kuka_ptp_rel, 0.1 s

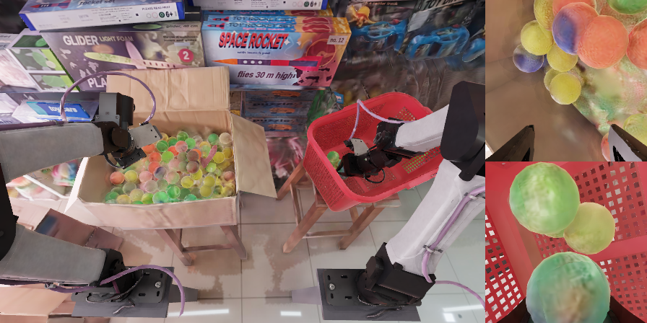R joints -18 121 56 -18 -20 -20, 346 -331 749, 22 28 -93, 9 -96 -27, 32. L joints 0 89 44 -16 -23 57, 344 345 883, 45 38 -81, -63 -51 -59, 51. Camera -25 1 1421, 52 1 -85, 1 -100 -1

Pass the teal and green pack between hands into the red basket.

R: PTP_REL {A1 -0.03, A2 0.46, A3 -0.02, A4 0.48, A5 0.00, A6 0.01}
R: GRIP(0.0)
L: PTP_REL {A1 -0.04, A2 0.48, A3 0.01, A4 0.30, A5 -0.13, A6 -0.05}
L: GRIP(50.8)
